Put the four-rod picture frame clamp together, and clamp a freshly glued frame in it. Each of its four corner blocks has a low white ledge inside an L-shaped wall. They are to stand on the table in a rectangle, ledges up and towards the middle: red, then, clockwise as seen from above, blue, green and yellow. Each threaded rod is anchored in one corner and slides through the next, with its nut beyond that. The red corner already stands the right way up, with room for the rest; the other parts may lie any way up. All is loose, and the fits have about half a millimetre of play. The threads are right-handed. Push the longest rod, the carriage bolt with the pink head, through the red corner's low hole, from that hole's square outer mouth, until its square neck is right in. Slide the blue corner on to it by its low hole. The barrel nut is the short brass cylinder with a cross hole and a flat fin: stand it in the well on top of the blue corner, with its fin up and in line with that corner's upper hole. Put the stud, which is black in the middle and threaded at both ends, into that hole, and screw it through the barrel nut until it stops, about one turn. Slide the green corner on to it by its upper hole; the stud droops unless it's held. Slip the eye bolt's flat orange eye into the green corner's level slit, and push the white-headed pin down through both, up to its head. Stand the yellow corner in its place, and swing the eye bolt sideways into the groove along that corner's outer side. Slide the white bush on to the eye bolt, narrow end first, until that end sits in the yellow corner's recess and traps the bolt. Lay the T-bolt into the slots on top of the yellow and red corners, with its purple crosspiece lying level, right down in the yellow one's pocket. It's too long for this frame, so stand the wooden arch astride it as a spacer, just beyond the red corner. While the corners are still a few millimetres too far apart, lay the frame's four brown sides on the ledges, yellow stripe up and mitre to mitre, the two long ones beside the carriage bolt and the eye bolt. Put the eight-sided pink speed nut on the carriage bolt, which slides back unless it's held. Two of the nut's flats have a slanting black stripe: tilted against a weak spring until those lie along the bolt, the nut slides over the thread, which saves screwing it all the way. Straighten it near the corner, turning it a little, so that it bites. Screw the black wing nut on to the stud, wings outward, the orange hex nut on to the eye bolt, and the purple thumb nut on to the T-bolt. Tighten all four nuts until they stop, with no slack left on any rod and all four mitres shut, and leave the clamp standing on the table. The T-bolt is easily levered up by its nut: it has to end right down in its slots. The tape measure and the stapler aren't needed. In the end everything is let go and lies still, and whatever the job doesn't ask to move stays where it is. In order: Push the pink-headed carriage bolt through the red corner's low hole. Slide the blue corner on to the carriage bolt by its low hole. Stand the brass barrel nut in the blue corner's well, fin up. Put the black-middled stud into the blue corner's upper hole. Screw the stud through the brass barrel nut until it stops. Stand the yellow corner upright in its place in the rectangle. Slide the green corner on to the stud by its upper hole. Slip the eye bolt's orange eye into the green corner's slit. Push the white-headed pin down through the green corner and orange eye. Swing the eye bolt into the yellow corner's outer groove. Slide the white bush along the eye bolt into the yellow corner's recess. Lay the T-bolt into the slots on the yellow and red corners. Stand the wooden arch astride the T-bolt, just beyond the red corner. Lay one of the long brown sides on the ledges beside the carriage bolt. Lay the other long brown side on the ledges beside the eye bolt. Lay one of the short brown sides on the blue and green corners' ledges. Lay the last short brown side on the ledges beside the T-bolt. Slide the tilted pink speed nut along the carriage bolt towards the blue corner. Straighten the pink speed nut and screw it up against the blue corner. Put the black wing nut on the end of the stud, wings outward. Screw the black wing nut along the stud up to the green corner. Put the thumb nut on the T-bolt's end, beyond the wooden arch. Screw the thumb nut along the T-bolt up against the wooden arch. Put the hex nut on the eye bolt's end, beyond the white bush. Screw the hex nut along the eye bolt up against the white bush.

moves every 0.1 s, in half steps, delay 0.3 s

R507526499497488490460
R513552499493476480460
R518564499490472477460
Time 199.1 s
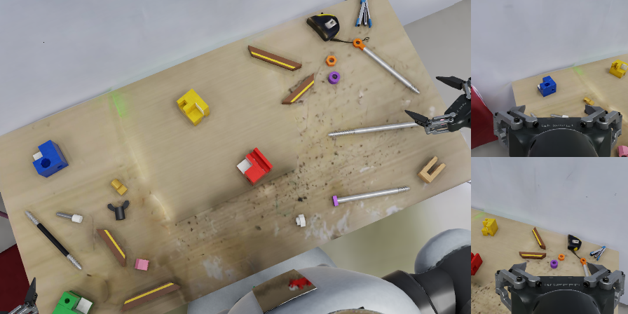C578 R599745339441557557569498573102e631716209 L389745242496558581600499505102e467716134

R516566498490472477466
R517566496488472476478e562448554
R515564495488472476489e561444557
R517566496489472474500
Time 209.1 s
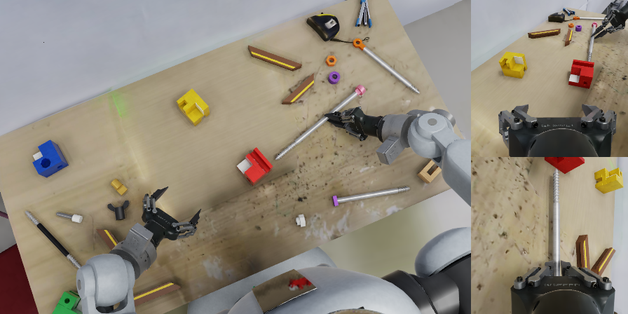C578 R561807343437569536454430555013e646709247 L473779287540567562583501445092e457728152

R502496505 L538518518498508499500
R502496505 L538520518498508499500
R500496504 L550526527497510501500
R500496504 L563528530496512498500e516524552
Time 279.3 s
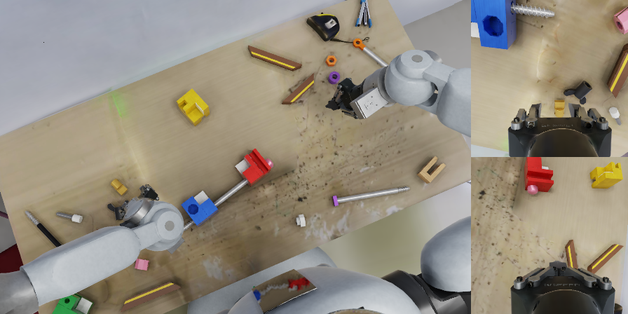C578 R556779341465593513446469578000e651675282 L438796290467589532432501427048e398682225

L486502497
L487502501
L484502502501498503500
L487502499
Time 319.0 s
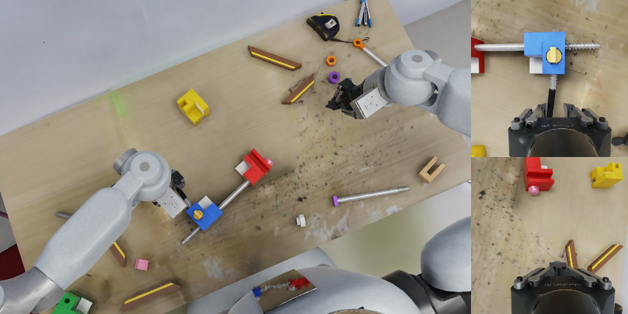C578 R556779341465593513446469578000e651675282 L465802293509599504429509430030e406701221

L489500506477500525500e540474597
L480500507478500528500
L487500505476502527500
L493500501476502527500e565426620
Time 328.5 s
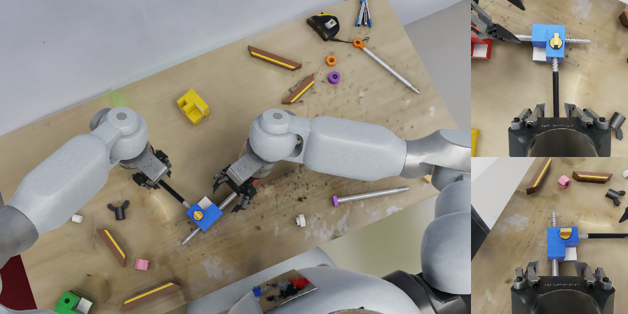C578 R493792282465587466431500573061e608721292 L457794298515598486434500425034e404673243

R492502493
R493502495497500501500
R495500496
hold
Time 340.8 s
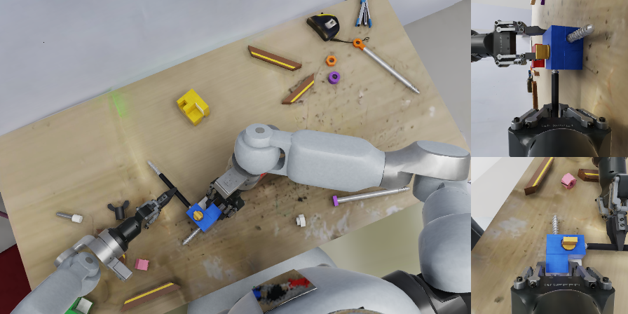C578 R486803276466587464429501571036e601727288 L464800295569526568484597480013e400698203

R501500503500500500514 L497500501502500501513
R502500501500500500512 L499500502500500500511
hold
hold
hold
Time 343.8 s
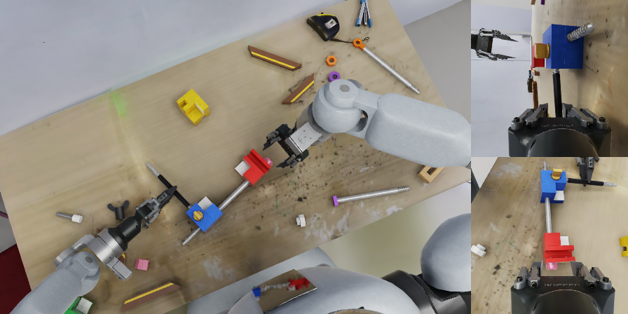C578 R523785311464592488436485575049e634703288 L464800295569526568484597480025e400699204

R552492547511504500500
R556492549511506500500
R558492550512506498500e528470479
R557492551510504497500e525472480
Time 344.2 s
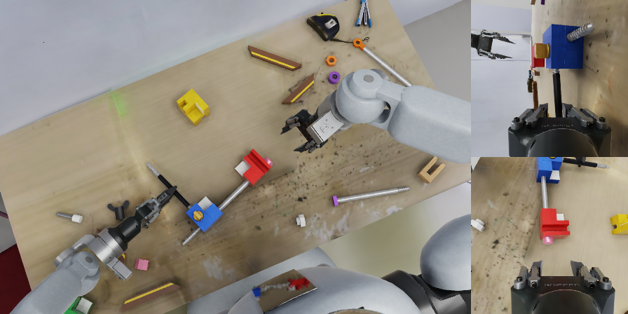C578 R534783321464593496438479575049e641695285 L464800295569526568484597480025e400699204

R551494545509504499500
R545494542509506499500
R537496530504504500500
R521498517
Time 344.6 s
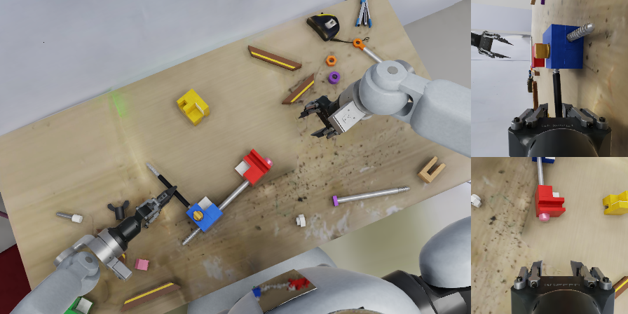C578 R545781330464593504440473575049e647688282 L464800295569526568484597480025e400699204

R517500516503502499500
R517498518504502500500
R518496520
R515498515503502499500
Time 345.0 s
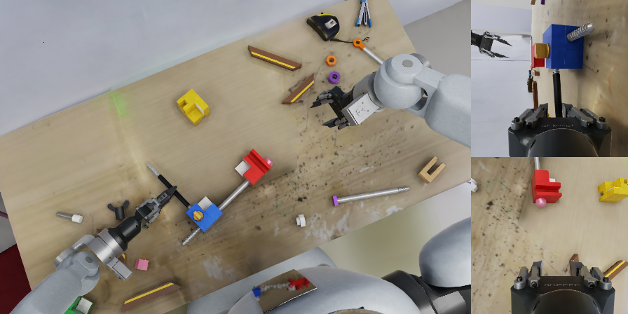C578 R551780335464593508441471576049e649684281 L464799295569526568484597480025e400699204

R512498513
R511500511
R511498511502502501500
R511498511
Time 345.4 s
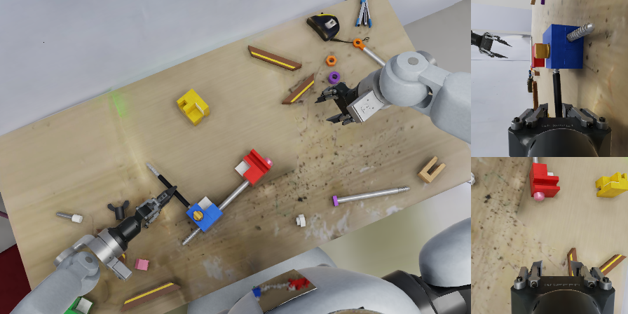C578 R553779338464593510442469575049e650682281 L464799295569526568484597480025e400699204

R510500508
R507500509503502499500
R506500507
hold
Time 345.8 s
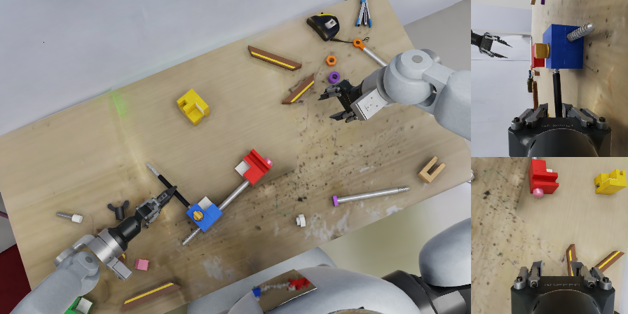C578 R555779340464593511442469575049e651680280 L464799295569526568484597480025e400699204

hold
hold
hold
L506492500495502507505
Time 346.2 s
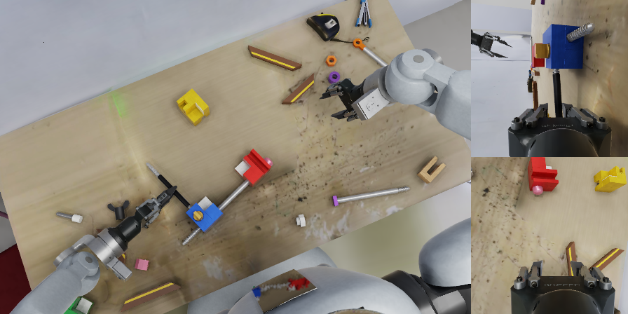C578 R556779341465593512443468575049e651680280 L464799295569526568484597480025e400698203

L512486503488502513505
L514480503482502517500
L518486499478502521500
L513488499478502523500
L513492499476502522500
L509494499475502524500
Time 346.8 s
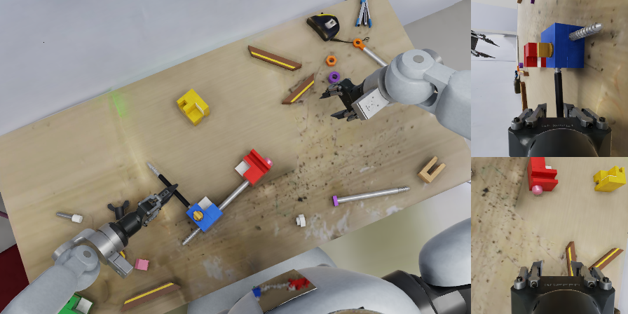C578 R556779341465593512443468575049e651680280 L464799296565542563472591469029e396691202

L509494499477502525500
L507494499478502523500
L507496499476504522500e498494514
L506496502475504524500e504502523
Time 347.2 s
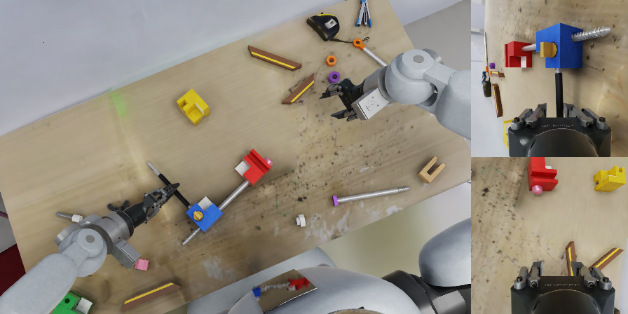C578 R556779341465593512443468575049e651680280 L464800296555565553455576453030e393683201

L507494505478502523500
L505496504478502523500
L501500503477502525500
L500498506477502525500
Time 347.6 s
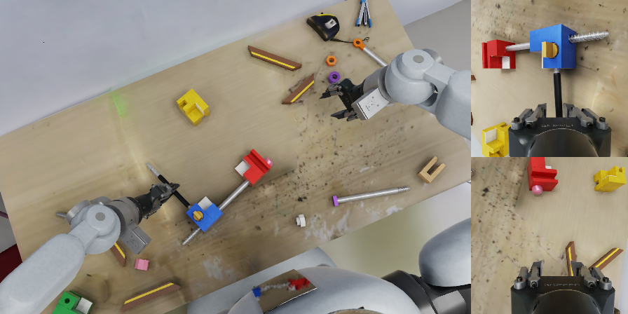C578 R556779341465593512443468575049e651680280 L464801295541583537442555441030e393682206

L500500504477502525500
L496500505476502527500
L495502502476502527500
L494504504476500527500e539518572
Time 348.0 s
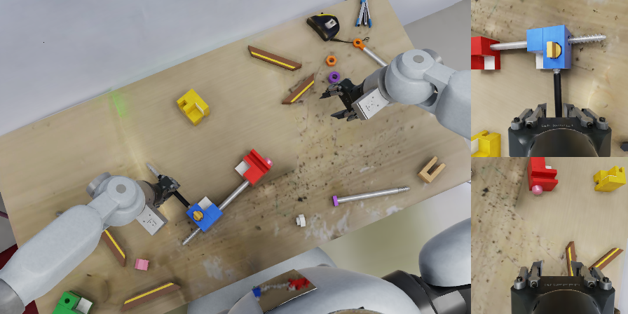C578 R556779341465593512443468575049e651680280 L464801295525595520433531433030e396683219

L493506501474500526500e544520572
L496504505475500524500
L491502505476500527500
L490502503476500527500
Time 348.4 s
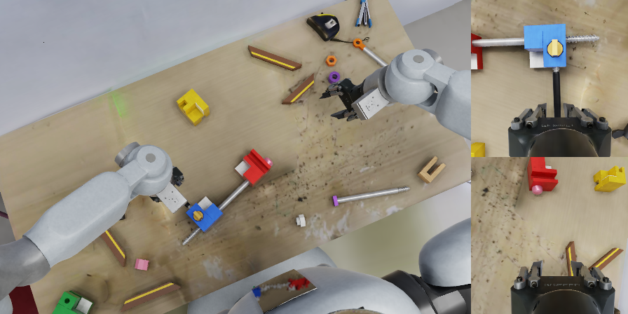C578 R556779341465593512443468575049e651680280 L463802294505600501428504431030e404685235

L491504501476500527500
L488504502475500529500e576486583
L492502499475500529500e585482582
L488498502481500525500
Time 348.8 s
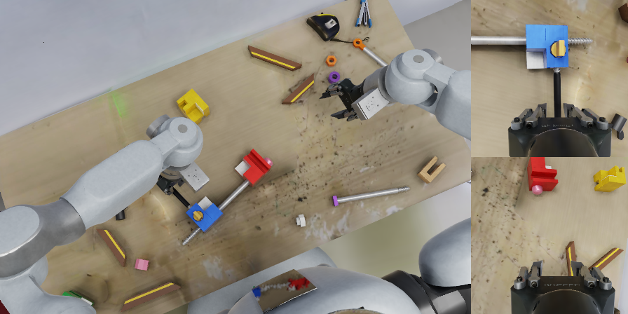C578 R556779341465593512443468575049e651680280 L463802294489598484429481433030e414688250

L493500495487498516500
L495502496494498508500e528488522
Le512484513
L492498503501500503478
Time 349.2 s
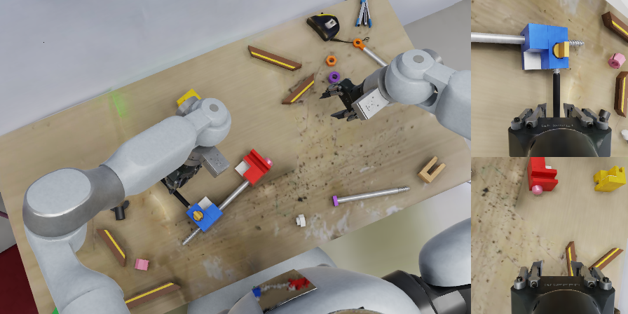C578 R556779341465593512443468575049e651680280 L463802294471590468434457439030e430686265

L498500499500500500478
L498502499500500500486
L498502499500500500495
L498502499500500500495
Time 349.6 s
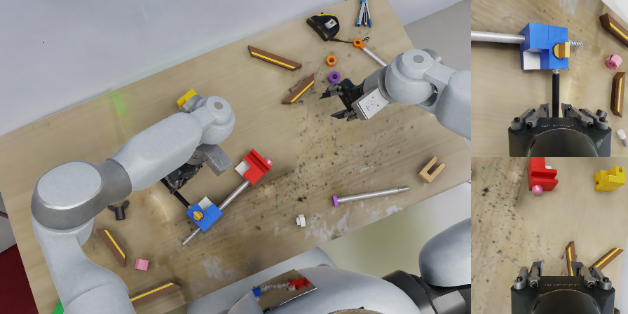C578 R556779341465593512443468575049e651680280 L463802293468588465436453439017e434685267

L498502499500500500495
L502500496504500495490
L505498493511500489490
L506498492519500480490
L508498490523500475490e427454461
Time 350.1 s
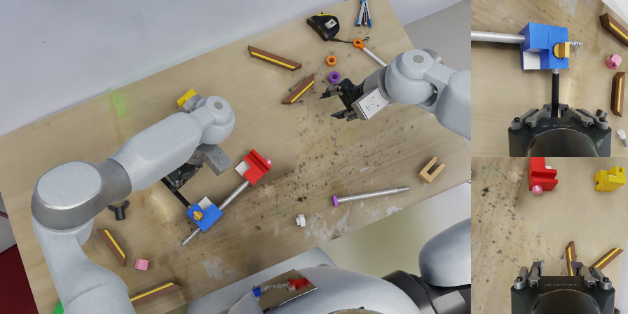C578 R556779341465593512443468575049e651680280 L463802293469589466436454439013e432684267

L508500490524500473490e429454456
L508500490524502473490
L506500490524500473490
L507500492524500473490
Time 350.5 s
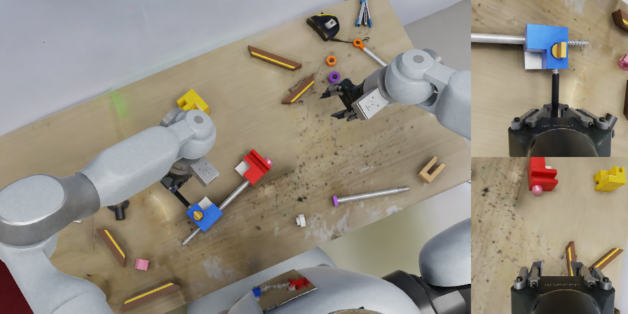C578 R556779341465593512443468575049e651680280 L463802293482596480431473432013e420679259

L506502492524500473490
L505502493524500473490
L503502493524500473490
L500504494524500473490e459510405
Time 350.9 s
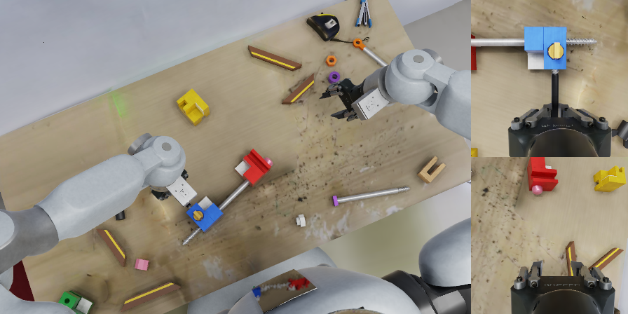C578 R556779341465593512443468575049e651680280 L463802294502600498429500430013e406675245

L501504492524500473490e466514408
L501504492524498473490
L496506494524498473490
L495506496523498475490
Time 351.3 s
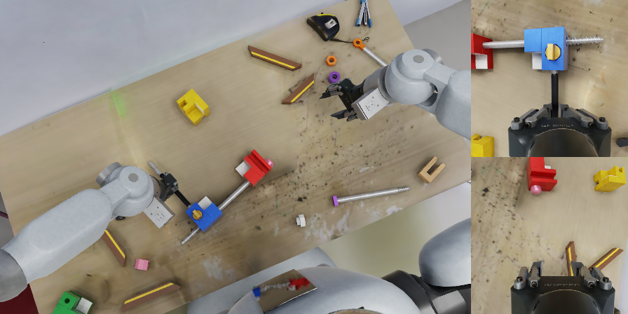C578 R556779341465593512443468575049e651680280 L463802294520597515431525432013e397675229

L492508494523498475490
L492508494523498475490
L488510493522498477490
L487512495522498477490
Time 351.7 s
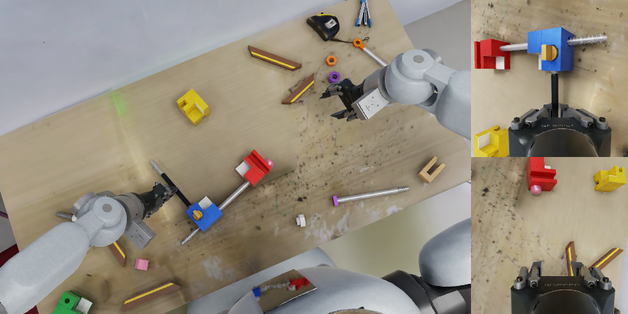C578 R556779341465593512443468575049e651680280 L464801294539586533440551439013e393677213

L487514495523498475490e507534473
L486514492522498477490e511540479
L486516492522498477490
L487516495522498477490
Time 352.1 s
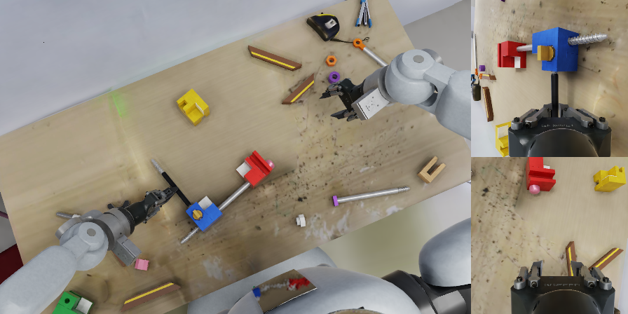C578 R556779341465593512443468575049e651680280 L464801295556565550455576452013e393681205

L487514495522498479490
L489512495522498479490
L494506498518498483490
L503498499511498489490
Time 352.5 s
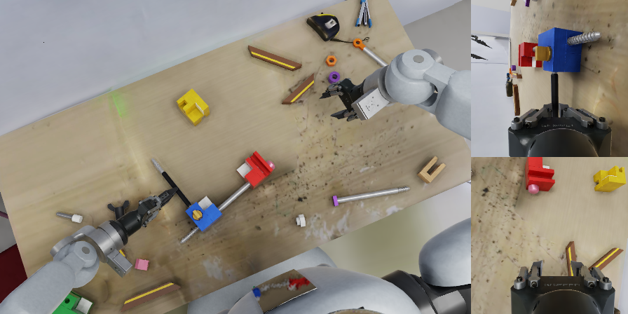C578 R556779341465593512443468575049e651680280 L464800295567542561473591468013e396690204

L503498499506500496490
hold
hold
hold
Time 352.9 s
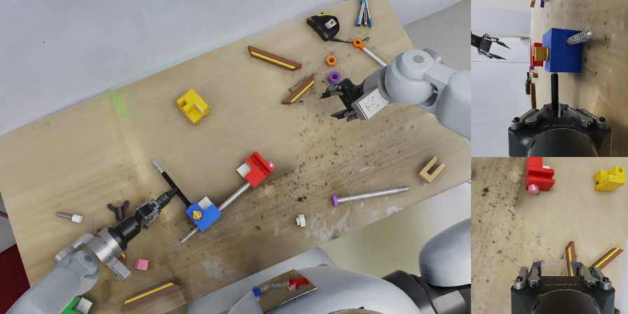C578 R556779341465593512443468575049e651680280 L464800294570527566484596478013e400697206

hold
L502500501500500500518
L502500501500500500518
L502500501500500500515
hold
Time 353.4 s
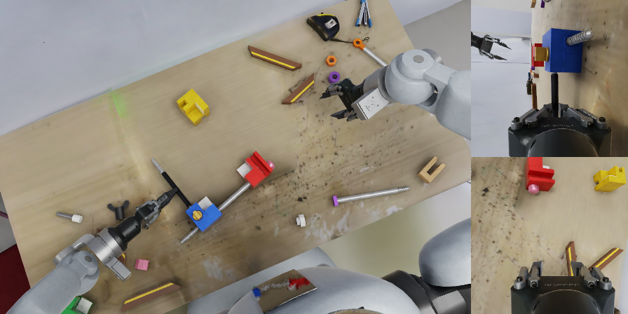C578 R556779341465593512443468575049e651680280 L464800294570526566484596479013e400698206

hold
hold
hold
L506492502494500504500
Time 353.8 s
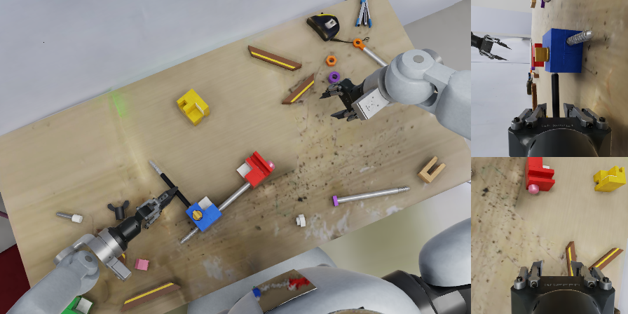C578 R556779341465593512443468575049e651680280 L465800294570526566484596479030e400697206

L512486503489500511500
L511480505483500519500
L513486501478502523500
L511486500476502522500
L509492499476502522500
L507494499478502523500
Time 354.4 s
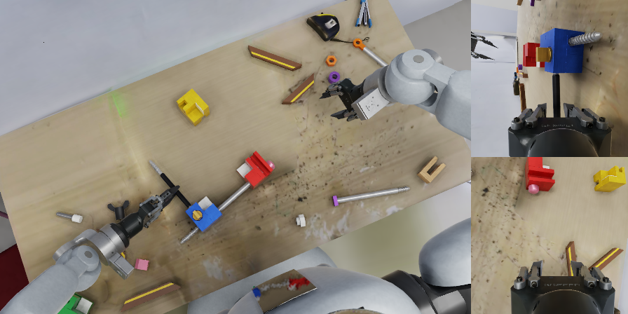C578 R556779341465593512443468575049e651680280 L465800295566542562472591469030e396690204

L504494500477502525500
L503496499475502524500
L502496501476502522500e499492513
L504496502477502525500e502500520
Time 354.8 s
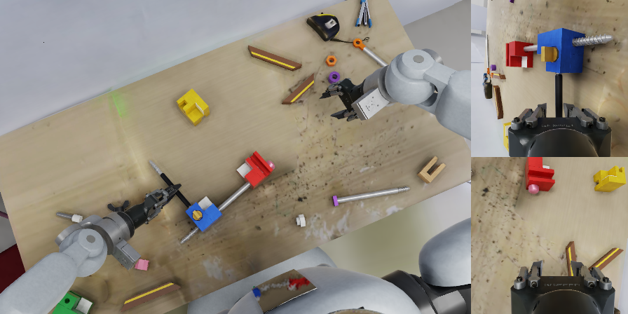C578 R556779341465593512443468575049e651680280 L465800295556565552456576453030e393682203

L506496502477502525500
L505496504478502523500
L500498506477502525500
L498500504477502525500
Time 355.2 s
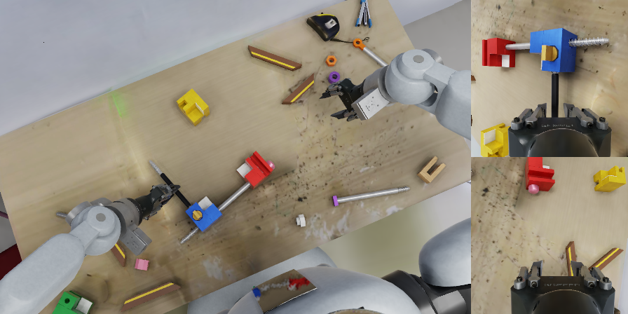C578 R556779341465593512443468575049e651680280 L464801294542583537442555440030e393680208

L500498506477502525500
L494500504476502527500
L493500508476502527500
L491502505476500527500e538518572
